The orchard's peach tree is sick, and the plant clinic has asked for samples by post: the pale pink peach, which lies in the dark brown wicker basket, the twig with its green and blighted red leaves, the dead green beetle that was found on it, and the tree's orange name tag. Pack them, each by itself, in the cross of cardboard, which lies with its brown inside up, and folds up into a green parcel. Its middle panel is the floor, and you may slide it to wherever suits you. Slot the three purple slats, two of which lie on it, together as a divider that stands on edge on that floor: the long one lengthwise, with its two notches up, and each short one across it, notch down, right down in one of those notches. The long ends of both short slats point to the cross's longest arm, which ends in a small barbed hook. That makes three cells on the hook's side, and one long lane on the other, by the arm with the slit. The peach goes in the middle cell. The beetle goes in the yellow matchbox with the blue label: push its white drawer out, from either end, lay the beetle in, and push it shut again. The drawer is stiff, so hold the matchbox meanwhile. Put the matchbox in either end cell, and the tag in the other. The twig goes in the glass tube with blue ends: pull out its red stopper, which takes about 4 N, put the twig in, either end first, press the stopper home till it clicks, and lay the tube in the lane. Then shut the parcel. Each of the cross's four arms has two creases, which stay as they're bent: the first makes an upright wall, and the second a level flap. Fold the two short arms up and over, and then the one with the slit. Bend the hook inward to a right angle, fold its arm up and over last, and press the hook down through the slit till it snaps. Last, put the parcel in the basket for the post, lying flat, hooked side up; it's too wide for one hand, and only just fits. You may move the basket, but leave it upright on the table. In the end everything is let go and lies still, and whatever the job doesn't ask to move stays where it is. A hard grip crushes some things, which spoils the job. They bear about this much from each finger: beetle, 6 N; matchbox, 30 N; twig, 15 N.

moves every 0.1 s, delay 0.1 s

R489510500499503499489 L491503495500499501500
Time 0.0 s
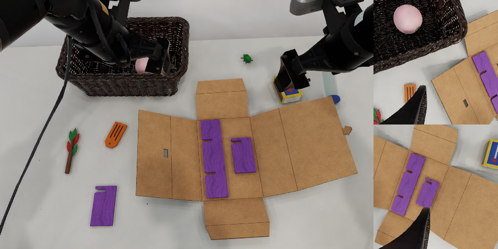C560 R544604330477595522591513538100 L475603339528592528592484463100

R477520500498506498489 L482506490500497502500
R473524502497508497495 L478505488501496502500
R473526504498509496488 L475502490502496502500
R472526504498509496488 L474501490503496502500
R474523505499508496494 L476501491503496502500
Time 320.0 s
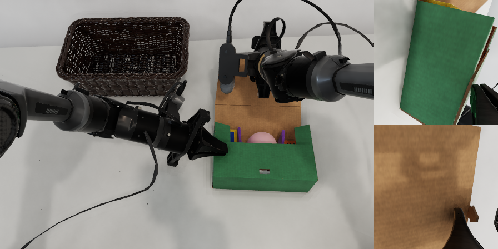C560 R535633368506565576505424565040 L512638314589546495546414523000

R497505497483492512513 L498507498
R495500499488492511506 L498507498
R495499500488492512512 L498507498
R495499500487491512512 L498507498
R496501500484491513518 L498507498
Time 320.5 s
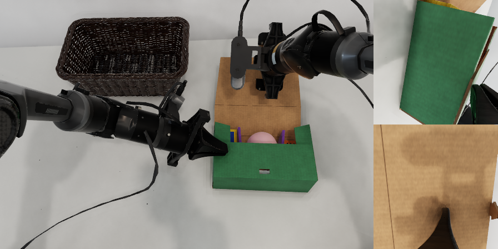C560 R535637365490581557508443582065 L512638314589546495546414523000

R498506497481491513513 L498507498
R499513495479493511506 L498507498
R499515494478495508500 L498507498
R499516494476497505500 L498507498
R500517494475498503500 L498507498
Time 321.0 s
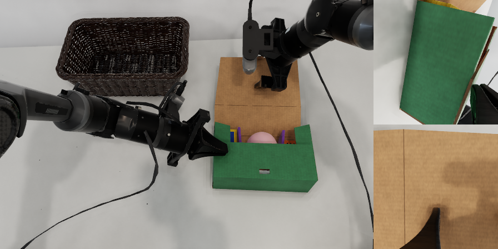C560 R533639363472591531507469595080 L512638314589546495546414523000

R500509485480500502500 L498507498
R500501476485501501500 L498507498
R500488475498501500500 L498507498
R499479474507500500500 L498507498
R500478470508499500500 L498507499
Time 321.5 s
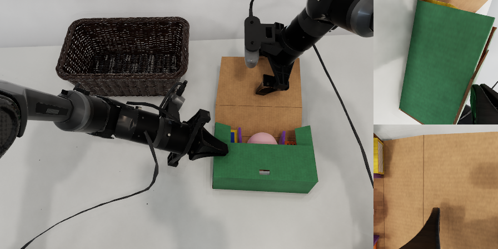C560 R534638358470594516509486599081 L512638314589545494545414523000

R497480468507499500500 L498506499
R497482466504499499500 L497506500
R497484464 L497506500
R497488462500498499500 L497506500
R497491460 L497506500
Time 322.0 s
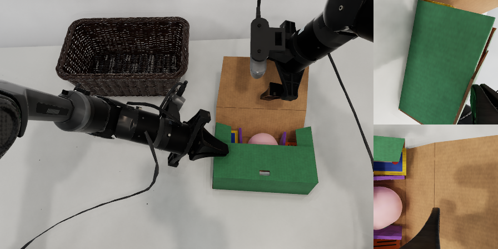C560 R533626347470592526509476597081 L512638314589545494545414523000

R497493459499498499500 L497506500
R498494458 L497506500
R498497458 L497506499
R498499458498499498500 L497506499
R499503458498500496500 L497506500
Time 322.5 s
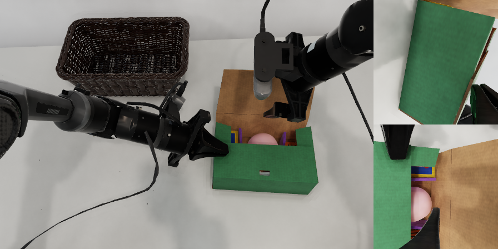C560 R532620332470591527509474596081 L512638314589545494545414523000

R499505459498501494500 L497506500
R499512461497502489500 L497506500
R500517463496503484500 L497506500
R501521465493504480500 L497506499
R502523466491505479500 L497506500
